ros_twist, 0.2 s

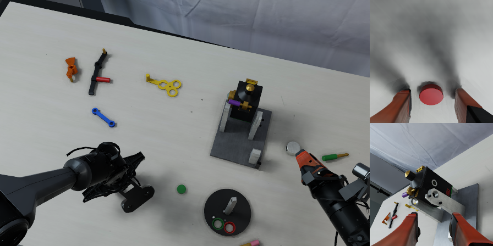R 375 -221 181, 80 53 -26, 17 -64 -75, 32. L 269 198 17, 10 15 -98, -79 61 1, 42. Camera 68 -32 895, 41 10 -91, 25 -97 0

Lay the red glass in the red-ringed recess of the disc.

right_twist: {linear: {x: 0.000, y: 0.000, z: 0.000}, angular: {x: 0.00, y: 0.00, z: 0.00}}
right_gripper: {position: 0.032}
left_twist: {linear: {x: 0.002, y: -0.001, z: -0.011}, angular: {x: 0.00, y: 0.00, z: 0.00}}
left_gripper: {position: 0.043}
